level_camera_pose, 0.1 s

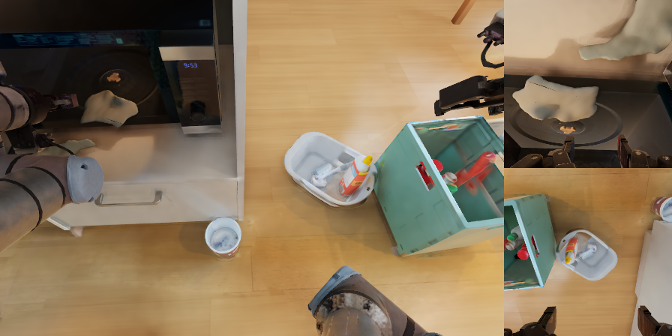R 357 324 316, -1 89 46, -100 0 -2, 88. L -449 487 474, -11 65 75, -99 0 -14, 51. Camera 649, 2 86 52, 100 -3 0
R589581329499589546400500498088 L388622369489565575401500486051

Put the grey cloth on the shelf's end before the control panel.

L387624371489565576401499486050
